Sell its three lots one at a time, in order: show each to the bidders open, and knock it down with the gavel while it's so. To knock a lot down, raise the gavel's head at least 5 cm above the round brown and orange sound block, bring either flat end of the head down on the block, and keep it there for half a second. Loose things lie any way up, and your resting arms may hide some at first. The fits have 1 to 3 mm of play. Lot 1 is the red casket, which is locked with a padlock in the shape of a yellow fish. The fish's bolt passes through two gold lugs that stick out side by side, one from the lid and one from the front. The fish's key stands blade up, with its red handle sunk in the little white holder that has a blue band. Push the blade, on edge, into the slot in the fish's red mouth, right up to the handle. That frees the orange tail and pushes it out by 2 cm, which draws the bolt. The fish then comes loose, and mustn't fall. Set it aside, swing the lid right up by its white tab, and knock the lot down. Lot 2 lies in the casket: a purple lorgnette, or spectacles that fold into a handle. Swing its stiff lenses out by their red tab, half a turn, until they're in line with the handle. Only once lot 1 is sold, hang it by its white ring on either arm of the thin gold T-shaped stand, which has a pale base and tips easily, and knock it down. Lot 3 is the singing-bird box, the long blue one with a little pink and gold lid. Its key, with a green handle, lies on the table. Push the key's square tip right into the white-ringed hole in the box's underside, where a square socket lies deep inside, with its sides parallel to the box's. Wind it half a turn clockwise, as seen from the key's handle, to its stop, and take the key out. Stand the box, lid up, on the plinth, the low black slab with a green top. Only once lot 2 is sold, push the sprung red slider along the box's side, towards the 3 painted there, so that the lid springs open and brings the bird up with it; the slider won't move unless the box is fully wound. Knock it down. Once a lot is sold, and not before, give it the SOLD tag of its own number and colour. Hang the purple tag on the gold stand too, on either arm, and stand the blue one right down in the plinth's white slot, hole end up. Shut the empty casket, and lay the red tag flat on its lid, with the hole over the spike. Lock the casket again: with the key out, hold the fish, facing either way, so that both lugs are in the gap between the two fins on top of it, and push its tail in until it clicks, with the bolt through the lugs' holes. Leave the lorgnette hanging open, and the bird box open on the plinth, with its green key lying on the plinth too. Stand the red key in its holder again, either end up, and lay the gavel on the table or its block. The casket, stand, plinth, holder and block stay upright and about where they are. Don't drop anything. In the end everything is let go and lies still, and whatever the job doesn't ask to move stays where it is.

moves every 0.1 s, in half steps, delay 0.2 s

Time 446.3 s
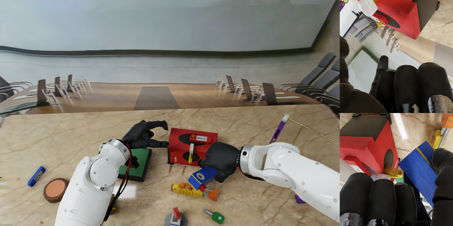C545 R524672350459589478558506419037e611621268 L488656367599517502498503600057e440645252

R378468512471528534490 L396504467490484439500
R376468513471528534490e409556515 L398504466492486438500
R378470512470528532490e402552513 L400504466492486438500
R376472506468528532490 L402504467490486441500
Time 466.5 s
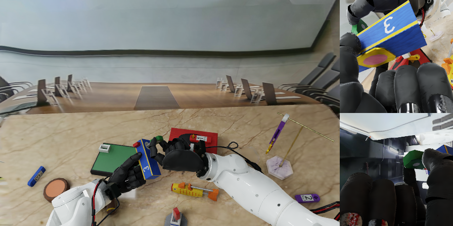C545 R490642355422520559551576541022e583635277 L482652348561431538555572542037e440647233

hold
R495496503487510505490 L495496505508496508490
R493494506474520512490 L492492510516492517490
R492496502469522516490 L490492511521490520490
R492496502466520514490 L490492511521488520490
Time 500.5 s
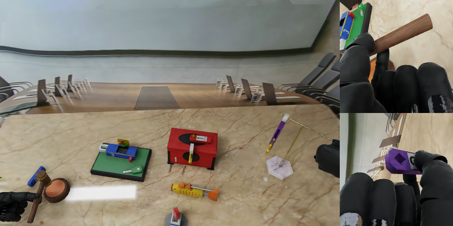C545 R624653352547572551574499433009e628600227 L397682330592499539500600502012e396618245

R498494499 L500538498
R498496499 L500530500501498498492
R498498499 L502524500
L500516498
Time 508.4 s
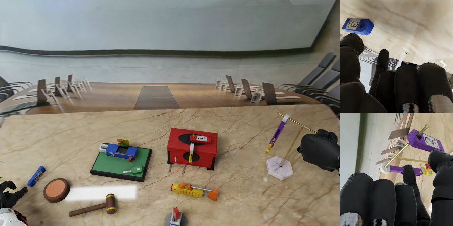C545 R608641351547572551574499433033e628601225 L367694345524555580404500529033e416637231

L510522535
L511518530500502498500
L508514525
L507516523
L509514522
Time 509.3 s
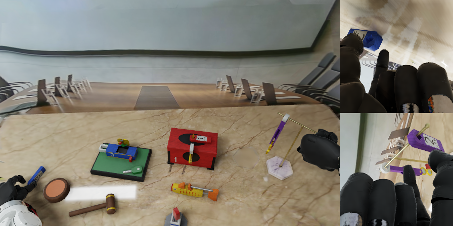C545 R608641351547572551574499433033e628601225 L369700354525556579404501529033e419639240

L505508513
L505508511
L504506507
L503504503
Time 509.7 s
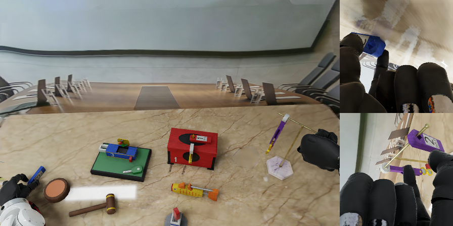C545 R608641351547572551574499433033e628601225 L370701356525556579404501529033e420639244

hold
hold
hold
L500500500498500500465
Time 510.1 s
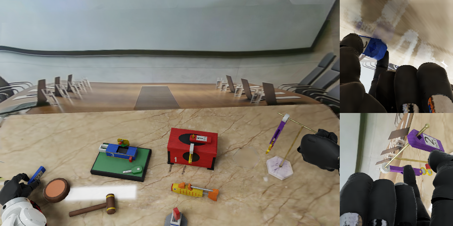C545 R608641351547572551574499433033e628601225 L370702356525556579404501529033e420639245

L500500500498500500465
L500500500500500500493
hold
hold
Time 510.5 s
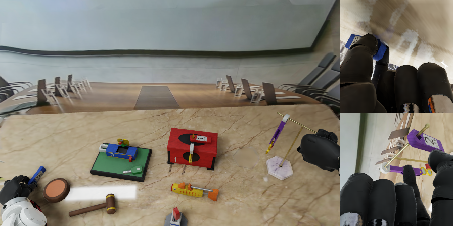C545 R608641351547572551574499433034e628601225 L370702357525556579404501529007e419639243

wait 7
L510450506497504507497
L521402510495510514497
L547400526491524533497
L569434533485534549497
L589458539481538550497
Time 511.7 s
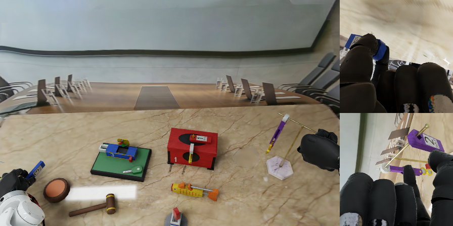C545 R608641351547572551574499433034e628601225 L374688359522562575407490536007e416637239

L587458539481538550497
L586454542483538551497
L583454540483538551497
L583462540483538549497
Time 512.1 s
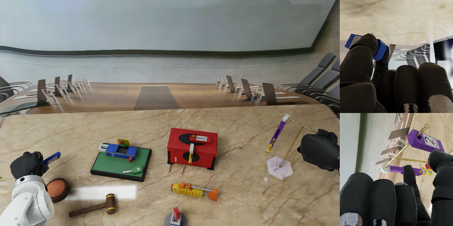C545 R608641351547572551574499433034e628601225 L391680366514579560428466561007e409632240

L581464541483538551497
L583476540481538552497
L583486540481536550497
L583498540483536549497
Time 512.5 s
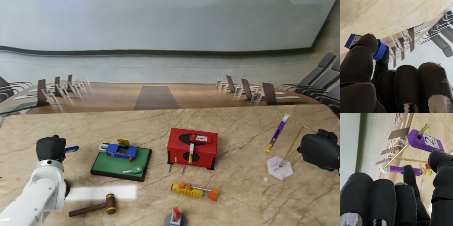C545 R608641351547572551574499433034e628601225 L409674374493589545468455583007e404626249

L584504542483536551497
L583512540481536550497
L583512540481536550497
L549504525490520529497
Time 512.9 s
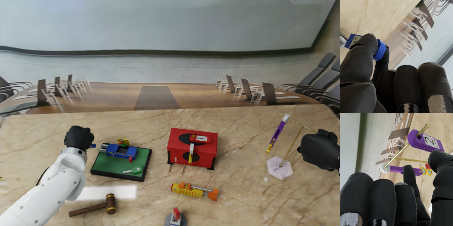C545 R608641351547572551574499433034e628601225 L423676381474589538502461592007e405624257

L517498510497506507497
hold
hold
hold
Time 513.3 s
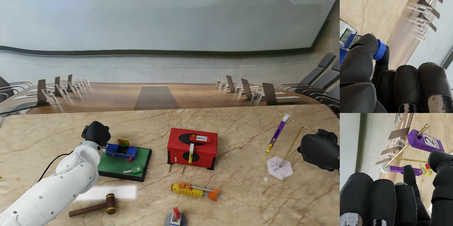C545 R608641351547572551574499433034e628601225 L430676384467587537515466593007e407623263

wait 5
L500506502502500500497
L503512505
L505514505503502497497
L507514503
L502516500
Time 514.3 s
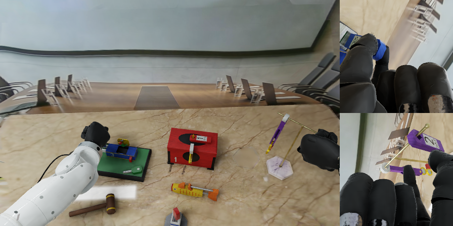C545 R608641351547572551574499433034e628601225 L430678385467586539516465592007e408624264

L502514500
L502512500
L502512500
L504508499
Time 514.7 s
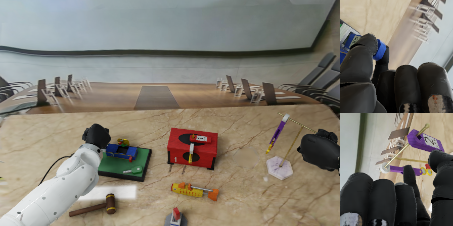C545 R608641351547572551574499433034e628601225 L429680385468586539515464592007e409624264

L501506498
L499504496
L495502497
L499502502490498509497
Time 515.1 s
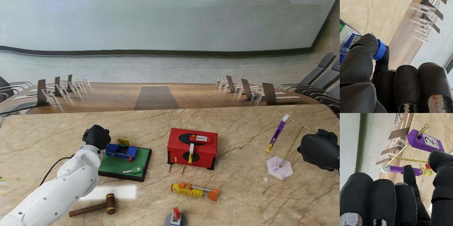C545 R608641351547572551574499433034e628601225 L429681385468586539515464592007e409625265

L503502505481496515497
L510500506486498509497
L512500507488500509497
L511500510483498514497
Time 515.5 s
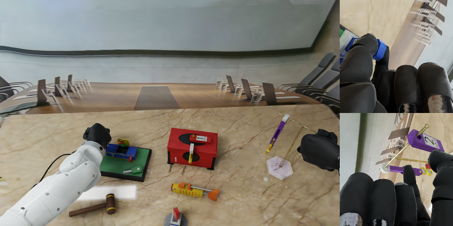C545 R608641351547572551574499433034e628601225 L429681386462587531516473595007e410624267

L511500510486498511497
L512502509486500509497
L512504509482500510497
L513506511481500507497
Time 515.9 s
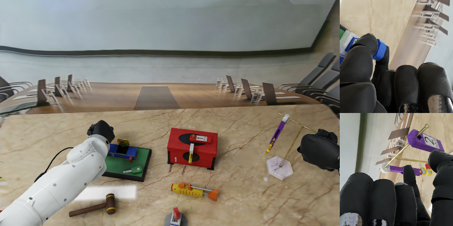C545 R608641351547572551574499433034e628601225 L430681388453586519516487598007e413623273

L513508511482500504497
L510510508488500501497
L512510506494500499497
L511510502
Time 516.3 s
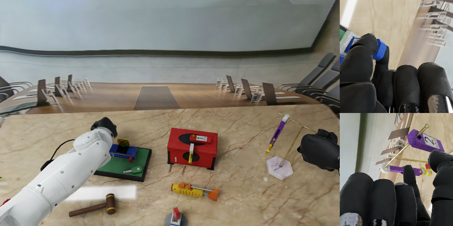C545 R608641351547572551574499433034e628601225 L431682390450586510516497599007e416622277

L510510500
L508508498
L508508498
L508508498
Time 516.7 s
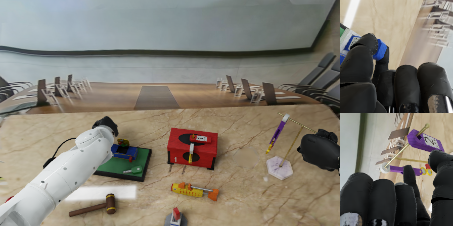C545 R608641351547572551574499433034e628601225 L431683390450586509515498599007e418621278

L507508496
L507506496
L507506496
L505506497
L505504497
hold
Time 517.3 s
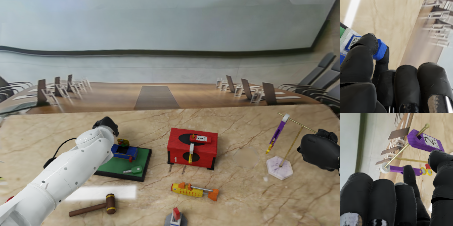C545 R608641351547572551574499433034e627601225 L432684390450586509516498599007e418622278

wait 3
R477514497493508524500 L500502500500500500538
R454526494489518550500 L500502500500500500538
R443528495487522559500 L500500500500500500524
R439526494487520557500 L495494505
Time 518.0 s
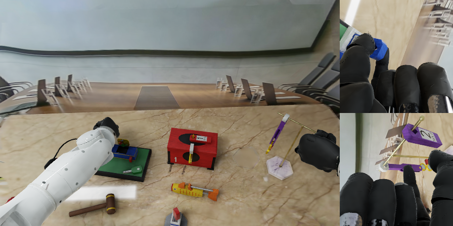C545 R603644350537582544568508428034e626604225 L433685389451587509516499599034e418622278

R439524496488520556500 L524452496499500496500
R439526496489522558500 L553414488499500494500
R441528495489522558500 L585416470499504471500
R443528495488522556500 L597446449495504452500
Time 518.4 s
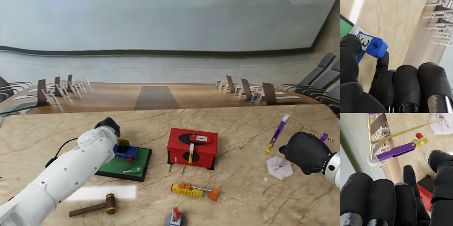C545 R591650348505595532548526416034e620614225 L437677388452588507516500599037e416622277

R443528495487522557500 L591470433489502445500
R441528495487522559500 L595476433489504443500
R443528495489522558500 L595492431489504443500
R443530495487522559500e452538489 L595506431490502441500
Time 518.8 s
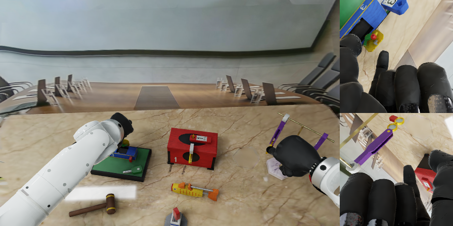C545 R578657346465590524518532407034e610626222 L461669374495600501519500598037e413625269

R443532495487522559500e450536489 L591530432489502443500
R443532493487522557500 L589548434488502447500
R443532493487522559500 L588564436488502449500
R443532493487522559500 L584570437488502449500
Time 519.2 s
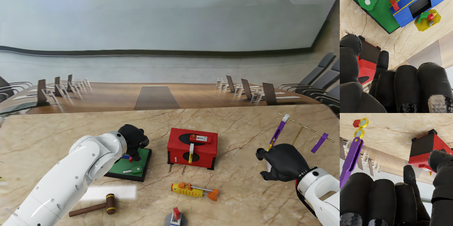C545 R566663344434571525491525404034e598634219 L480675361535594493522499598037e415632260

R443532493487522559500 L582576436486502450500
R441532493485522559500 L582576438486502450500
R464522496491512533500 L548550460491500471500
R487508499498504509500 L515524484494500493500
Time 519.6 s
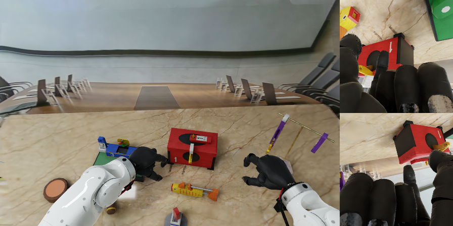C545 R555669343415543531470508405034e588639216 L497688349564576486523499597037e420637253

hold
L499498502
hold
hold
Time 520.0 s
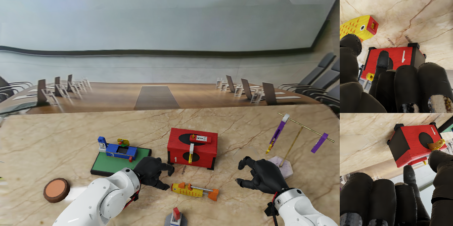C545 R555669342415542531469507405034e584640216 L498689348565574485523500597037e423639251

R489522531500500500465 L512516499500500500496
R477544561500500500465 L526530496
R471554577500500500495 L535538492500500500500
R471554579 L533536492
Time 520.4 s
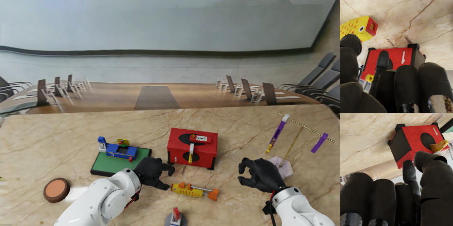C545 R553674348415542531469507405000e583642221 L500692348565574485524499597037e424640251

R480532548 L529532493
R492508516 L525528494
L514516499
L506506501
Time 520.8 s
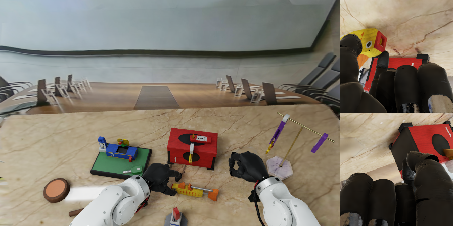C545 R549681357415542532468507405000e580645231 L506699346565574485523500597037e429642252

hold
hold
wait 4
L500500500500500502465
L500500500500500502465
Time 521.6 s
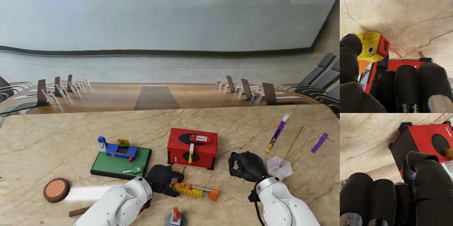C545 R549681357415542531468507405000e580645232 L506699347565575485523499597026e430642252

L500498500500500500488
L500498500500500500488
L500500500500500500489
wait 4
L511488514496496482490
L521476530494494466490
L527482547491492455490
